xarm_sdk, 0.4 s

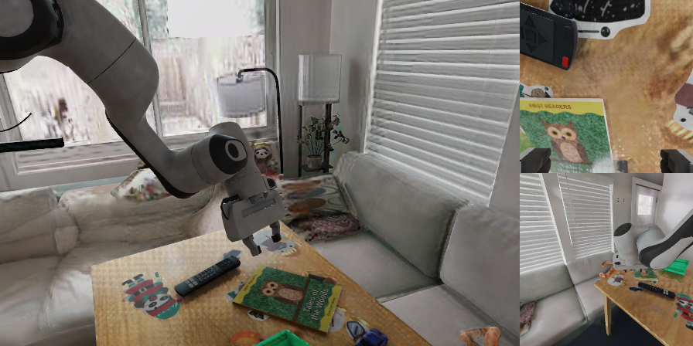R 646 175 60, 19 -49 -85, 76 62 -18, 78. Camera 430 -427 474, 30 89 -36, 95 -33 -2
arm.set_servo_cartesian([645.9, 174.9, 59.9, -167.9, 29.2, 135.0])
arm.set_gripper_position(850)

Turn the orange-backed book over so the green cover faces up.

arm.set_servo_cartesian([630.8, 188.9, 136.8, -172.7, 28.7, 133.2])
arm.set_gripper_position(845)
